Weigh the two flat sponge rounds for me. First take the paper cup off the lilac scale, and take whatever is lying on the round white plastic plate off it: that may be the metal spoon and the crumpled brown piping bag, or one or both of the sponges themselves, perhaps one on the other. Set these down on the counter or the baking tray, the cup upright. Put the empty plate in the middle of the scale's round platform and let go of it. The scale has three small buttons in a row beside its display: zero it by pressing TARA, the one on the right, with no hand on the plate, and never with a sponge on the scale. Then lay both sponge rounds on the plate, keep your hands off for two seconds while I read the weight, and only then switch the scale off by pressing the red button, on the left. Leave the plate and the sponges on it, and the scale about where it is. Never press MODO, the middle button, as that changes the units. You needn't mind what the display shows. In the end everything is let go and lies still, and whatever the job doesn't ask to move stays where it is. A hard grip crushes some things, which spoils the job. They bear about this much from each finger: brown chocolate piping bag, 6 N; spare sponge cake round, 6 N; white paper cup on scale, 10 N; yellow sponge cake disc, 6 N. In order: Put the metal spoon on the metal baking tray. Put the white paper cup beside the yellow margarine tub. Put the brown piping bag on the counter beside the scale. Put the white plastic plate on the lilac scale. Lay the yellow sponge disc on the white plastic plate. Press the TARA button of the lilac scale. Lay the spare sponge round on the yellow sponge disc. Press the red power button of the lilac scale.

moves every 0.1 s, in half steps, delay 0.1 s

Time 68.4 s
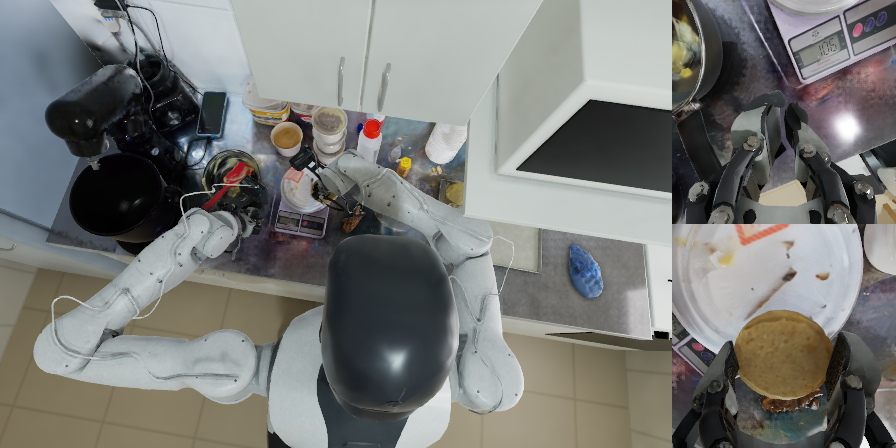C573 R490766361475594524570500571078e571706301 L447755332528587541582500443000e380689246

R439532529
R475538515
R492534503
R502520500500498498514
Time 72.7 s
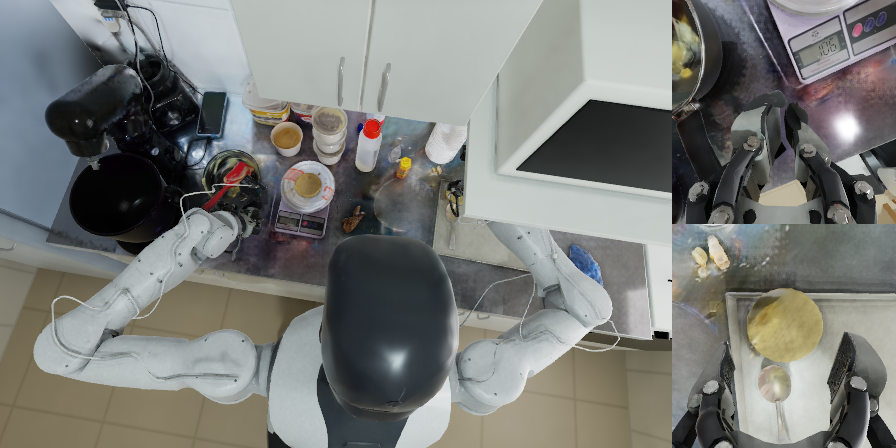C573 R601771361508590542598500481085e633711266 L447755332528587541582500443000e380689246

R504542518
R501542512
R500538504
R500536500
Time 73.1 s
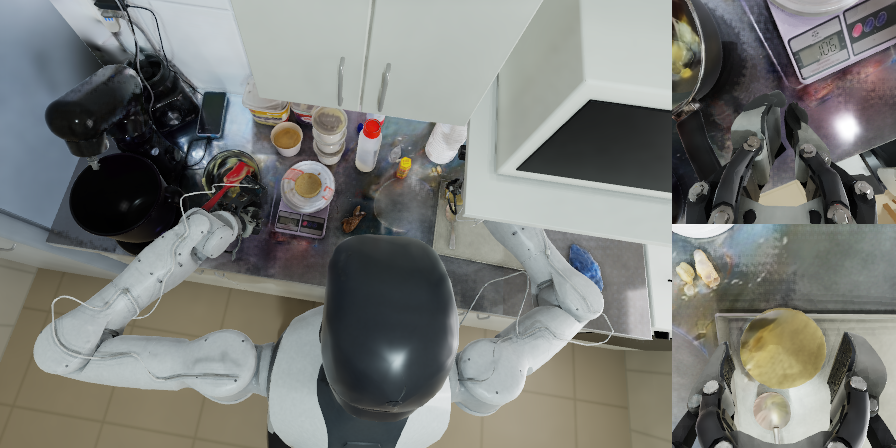C573 R602778365508590542598500481085e631713268 L447755332528587541582500443000e380689246

R500522498498500500487
R498510498498500500487
R498502500500500500492
hold
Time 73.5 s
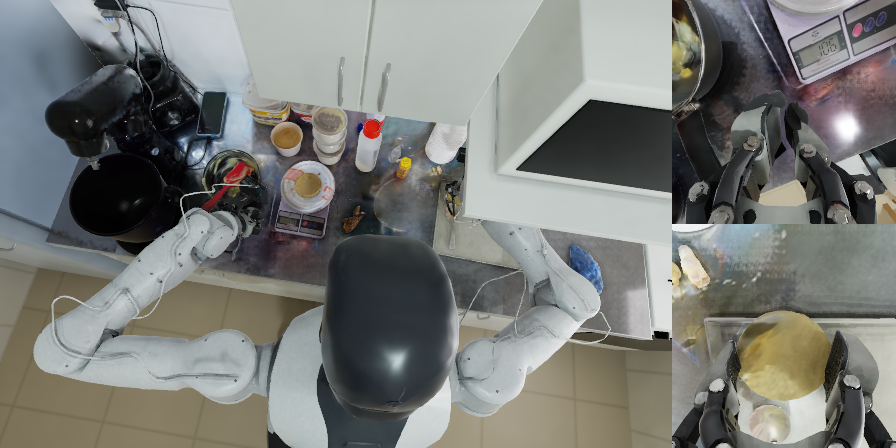C573 R602781365508590542598500481075e630714268 L447755332528587541582500443000e380689246

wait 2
R498486498
R498468498
R502442504
R505426506
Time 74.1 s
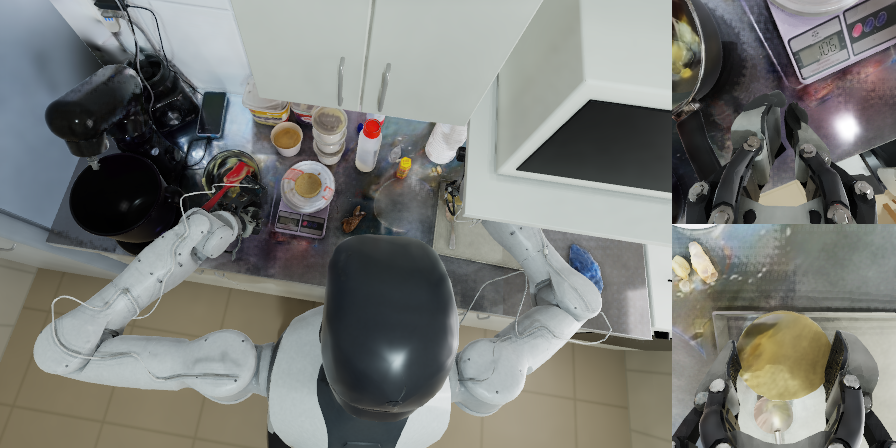C573 R602778364508591541598500481075e631713268 L447755332528587541582500443000e380689246

R505436506e504488500
R505450506e502494500
R502476502
R502488502
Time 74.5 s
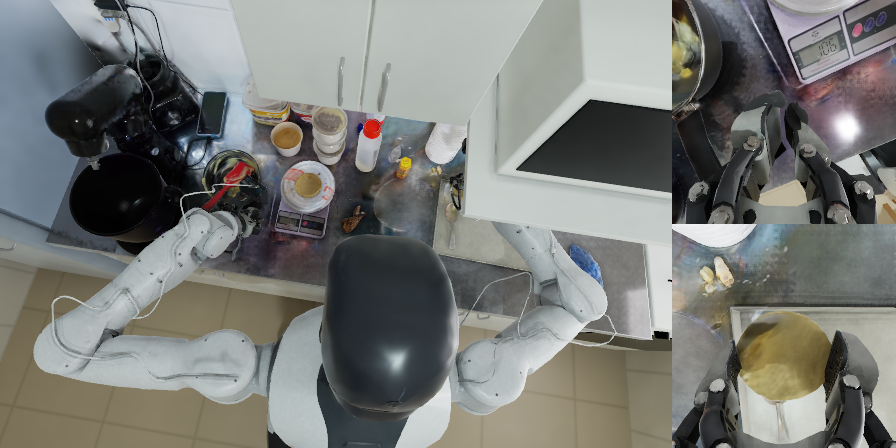C573 R602768365508591541598500481075e631711268 L447755332528587541582500443000e380689246

R502494502
R502494502
R502494502
R504494502
R502496502
hold
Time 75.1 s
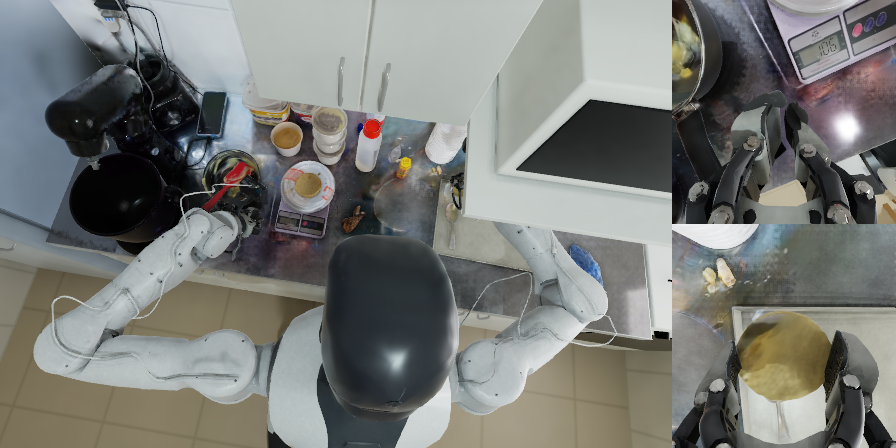C573 R602767365508590542598500481075e632710268 L447755332528587541582500443000e380689246

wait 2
R477498492500490500500
R452496483500478500500
R418494470500462500500
R399496462498454500500
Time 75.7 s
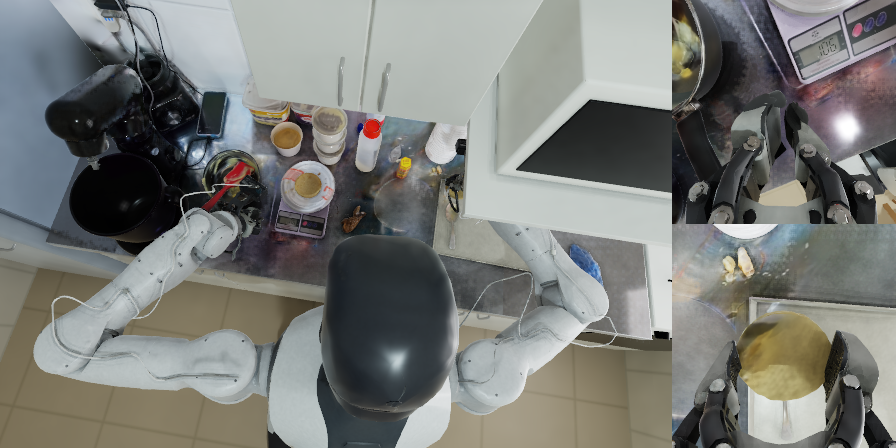C573 R595765363504590543600500492075e632710268 L447755332528587541582500443000e380689246

R387498462498454500500
R382496468500456500500
R375496477500464500500
R374498483500472500500
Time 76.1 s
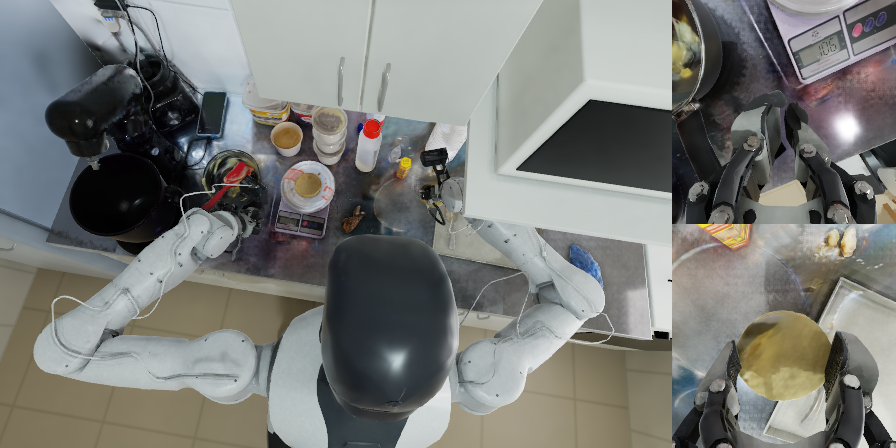C573 R573764356491590542597500522075e629711271 L447755332528587541582500443000e380689246

R370500488500476500500
R370500490500476500500
R368500492500476500500
R372500491498476500500
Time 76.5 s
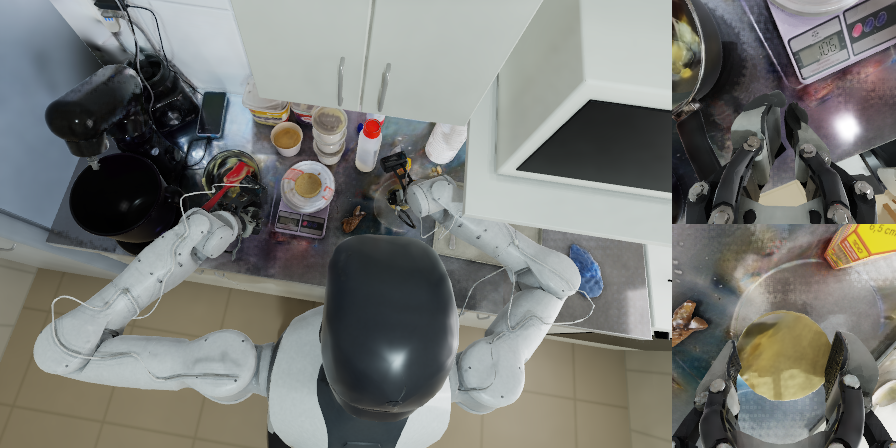C573 R547764354483590539592500539075e619712282 L447755332528587541582500443000e380689246

R373502493498476500500
R371500500500474500500
R372500506500474500500
R373500512500476500500
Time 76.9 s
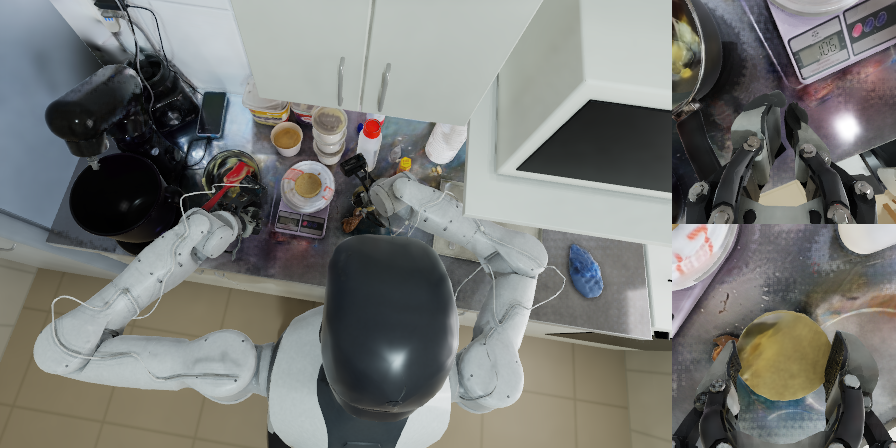C573 R521764353477591535584500555075e603713293 L447755332528587541582500443000e380689246

R376502521500480500500
R376500529500482500500
R384500544500482500500
R387502554500480500500
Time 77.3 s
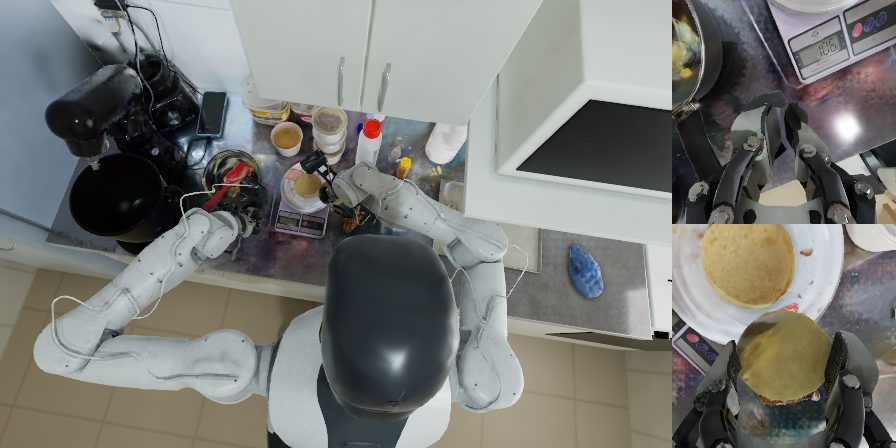C573 R495764359471590531574500567075e581712300 L447755332528587541582500443000e380689246

R418512545500486500500
R443520532500494500500
R476526517
R492526503
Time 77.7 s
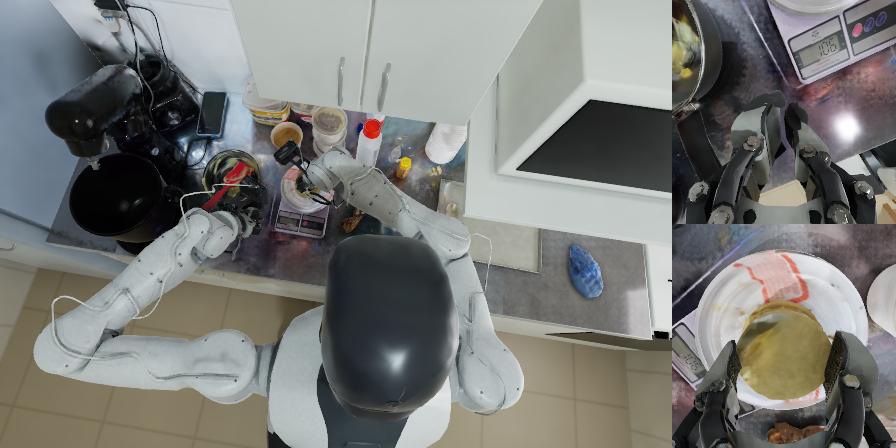C573 R480766367468590529568500573075e562709300 L447755332528587541582500443000e380689246

R502520498500500498515
R500510498500498498515
R498504498500498500510
hold
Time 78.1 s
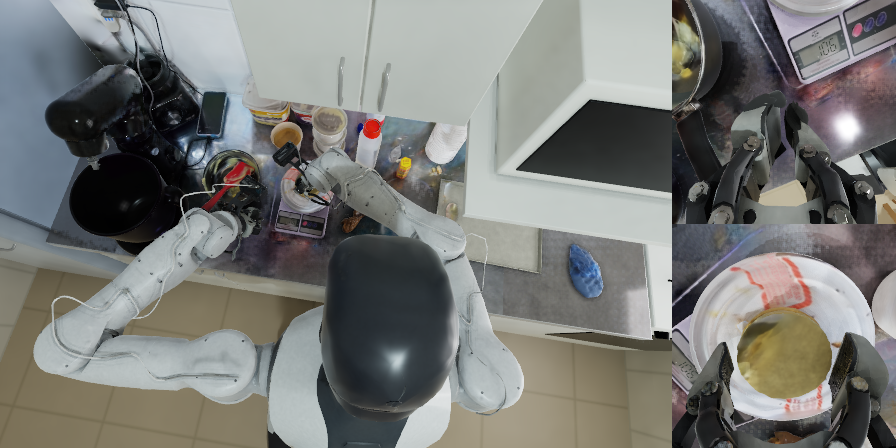C573 R479768367469590529568500573088e560710300 L447755332528587541582500443000e380689246

hold
hold
hold
hold
hold
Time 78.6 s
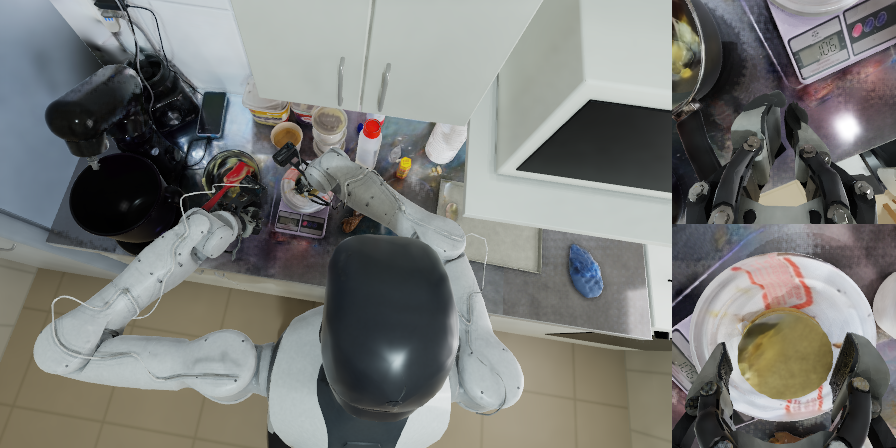C573 R479768367469590529568500574089e561710300 L447755332528587541582500443000e380689246

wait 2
R504474496
R507448493
R536448462502502502531
R565466427502502502531
R594492424500500502519 L518508498496506502500
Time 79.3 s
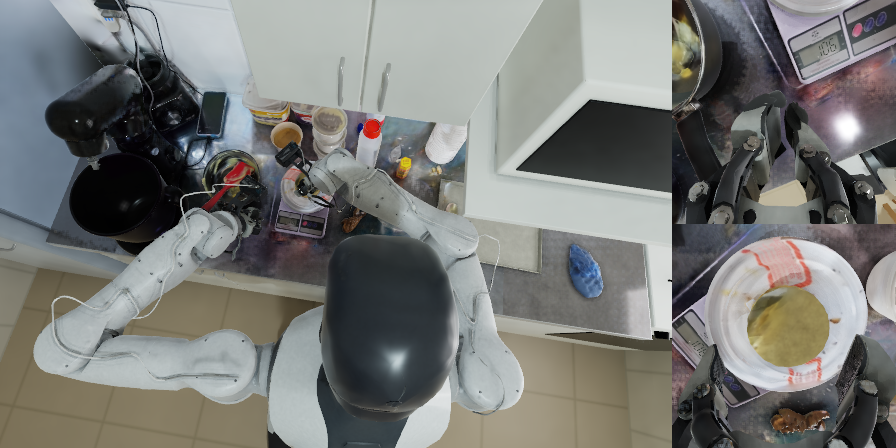C573 R484761361469590530569500573108e570709301 L447755332528587541582500443000e380689247

R605502432 L536516494494510505500
R620506453502502502500 L564524493493516507500
R621506463504504504500 L581534489489522509500
R624506475502504504500 L591536490487524509500
